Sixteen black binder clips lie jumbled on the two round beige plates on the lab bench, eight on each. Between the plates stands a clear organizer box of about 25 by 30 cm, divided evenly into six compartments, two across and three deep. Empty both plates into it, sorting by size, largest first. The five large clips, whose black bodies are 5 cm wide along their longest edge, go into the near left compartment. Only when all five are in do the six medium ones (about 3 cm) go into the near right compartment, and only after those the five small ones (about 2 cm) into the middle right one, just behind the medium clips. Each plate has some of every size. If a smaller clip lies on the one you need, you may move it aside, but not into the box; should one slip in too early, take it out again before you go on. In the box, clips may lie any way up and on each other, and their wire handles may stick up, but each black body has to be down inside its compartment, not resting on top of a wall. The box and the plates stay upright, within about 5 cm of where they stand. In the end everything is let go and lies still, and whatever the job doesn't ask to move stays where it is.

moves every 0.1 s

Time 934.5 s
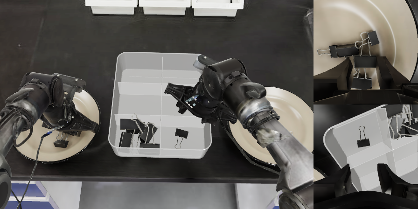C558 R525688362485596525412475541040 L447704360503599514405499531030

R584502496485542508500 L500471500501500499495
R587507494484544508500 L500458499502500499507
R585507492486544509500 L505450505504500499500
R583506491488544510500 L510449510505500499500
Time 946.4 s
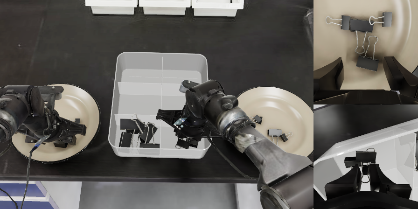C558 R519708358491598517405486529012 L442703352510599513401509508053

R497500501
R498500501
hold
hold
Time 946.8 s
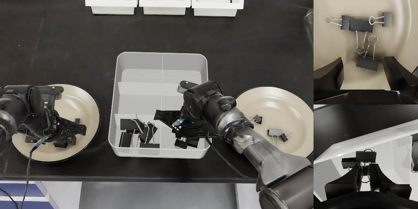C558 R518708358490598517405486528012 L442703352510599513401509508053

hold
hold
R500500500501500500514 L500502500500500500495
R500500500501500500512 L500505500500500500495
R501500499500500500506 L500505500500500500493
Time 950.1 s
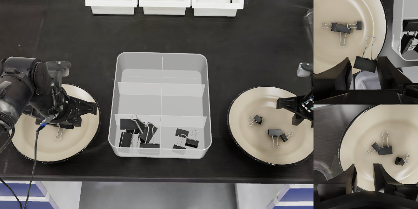C558 R588691357499599517402496519024 L452682353512598516401511506033

hold
hold
hold
R494500500500494500530 L510500501
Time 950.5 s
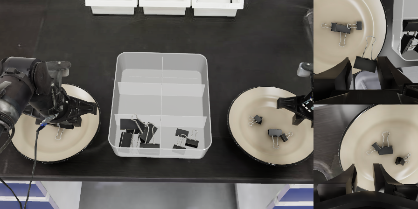C558 R588691357499599517402496518030 L452682353512598516401511506033

R488501500499489499530 L521499502501500499500
R479502501499480498516 L543498503501500498500
R472503500498474497500 L559499505501500497500
R469508500497473497500 L573500506502499497500
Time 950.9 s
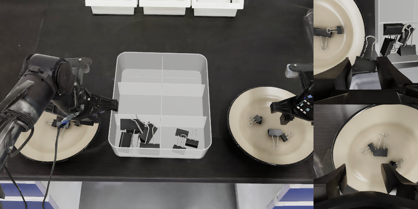C558 R583692359498599517400499498053 L466680354514597519401513507033

R471513499497475498500 L579501506503499496500
R479517498497482498500 L581500506504499495500
R484518499498487499500 L581498507506499494500
R489519500499493500500 L581497508508498492500
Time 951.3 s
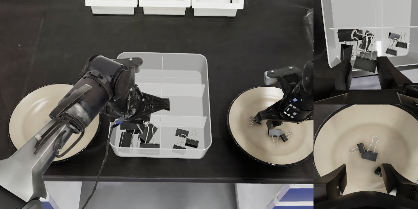C558 R577697360497599515402500478053 L494680354519595523402518507033

R493520499499496500500 L581495510511498491500
R494519499 L570509511508498493500
R494518498 L558522511505499495500
R494516498 L535538509500499499500
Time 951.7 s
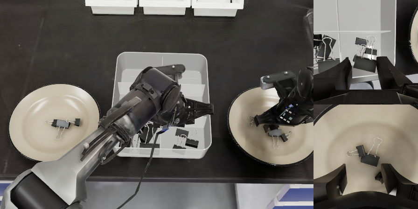C558 R577702361497599515403501476053 L515686354523594526403523506033

R494515498 L517545509498500502500
R494513497 L507542508499500502500
R494512497 L504537508501500501500
R494508496 L504527508
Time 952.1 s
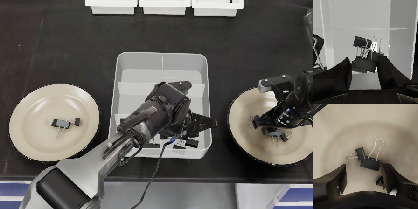C558 R577706361497599515403501477053 L517703355519596522402519505033

R494505496 L504522506503500499500
R495503496 L503510505503500499500
R495502496 L503501505503501499500
R495502496 L503495504504501498500
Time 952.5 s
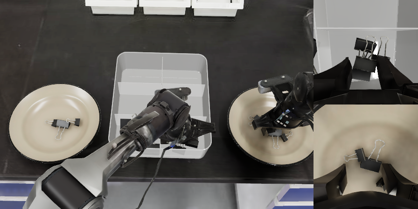C558 R577706361497599515403501476053 L518708355519596522402518505033

R494501496 L503494504503501498500
R495501496 L503495503503501499500
R497501497 L502494503503500499500
R499500497 L502494503
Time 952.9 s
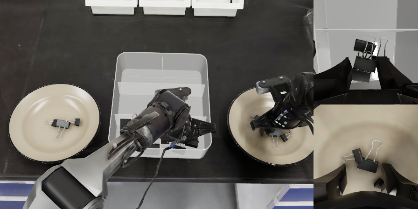C558 R576707361497599514403500476053 L518708356519595523402519505033

R499500497 L502495502
R499500498 L501495501
L501495501
L500497501
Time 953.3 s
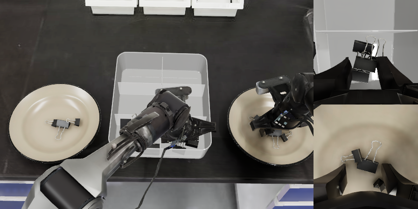C558 R576707361497599514403500476053 L518707356520595524402519506033

hold
hold
hold
R500501499499501500495 L500499500500500500514
R500502499499501500495 L500500500500500500507
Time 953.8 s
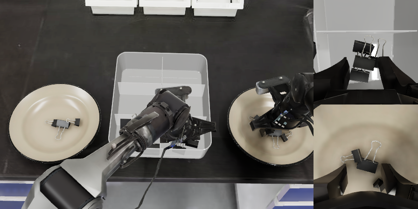C558 R576707361496599514403500476050 L518707356520595524402519506041

R500502500500501500493
R501502500500500500493
R501502500500500500493 L500488500
R501502499499500500493 L500476500501500499500
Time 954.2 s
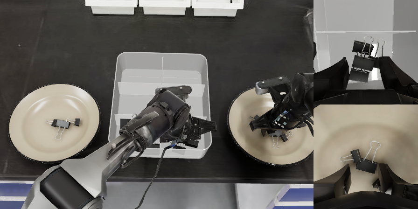C558 R576707361496599514403500476040 L518706357520595525402519506040

R501502499499500500493 L499453499503500498500
R501502499500501500493 L498435498504500497500
R501501500500501500493 L476437500504500498500
R501501500500500500493 L455447502503499499500
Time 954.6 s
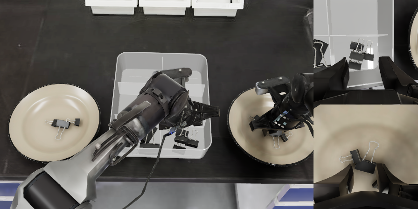C558 R575707360496599514403500476033 L516686357524592530403523507040

R501494500500500500495 L430474506498498504500
R501487499500500500495 L413497509494497508500
R500473500502500500507 L407510508491497510500
R500459501504500500500 L407513507491497509500
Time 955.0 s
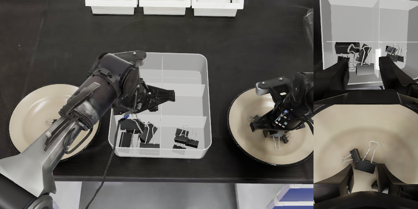C558 R575705359496599512403499476033 L489680361516594529401516503040

R494448510508500500500 L408512506492498508500
R489445517510500500500 L408512505492498507500
R484458521510500500500 L409516504493498506500
R480471523508500501500 L410520504493498505500
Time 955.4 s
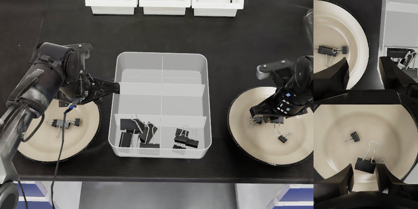C558 R572692363495598519403500476033 L458681366508596526400509498040

R487482518506500500500 L417524503493498505500
R495489511504500500500 L425526504493498504500
R499494507503501499500 L441525503493499503500
R502493506503501499500 L453526501493500502500
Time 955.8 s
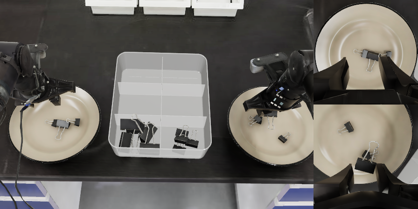C558 R569690365495598521403500476033 L435685369503597522400504495040

R502493506503501499500 L473520500494500501500
R502493506503500499500 L488514499495500500500
R501494506 L496511499496500500500
R501496504 L498511498496500499500
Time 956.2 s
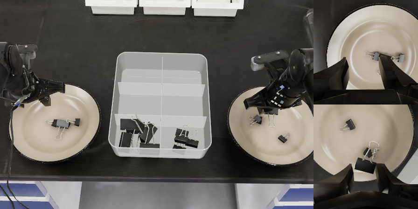C558 R569689366496597522403501476033 L430687369502598522400503494040

R501498502 L499512497496500499500
L499512497496501499500
L500510497496501499500
L500506497
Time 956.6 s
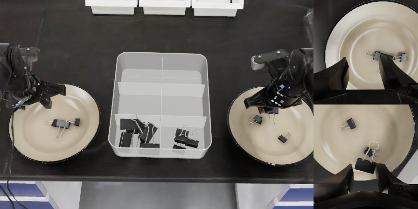C558 R569689367496597523403501476033 L430689369502598519400503496040

L500502498
hold
hold
hold
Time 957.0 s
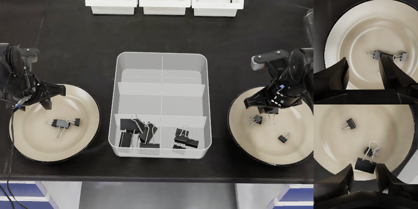C558 R569689367496597523403501476033 L430690369502598518400503496040

hold
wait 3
R488499498500502502500 L508501494499506500495
R476498496500503503500 L516503487497513500495
R453496492501506506500 L526508479495520499500
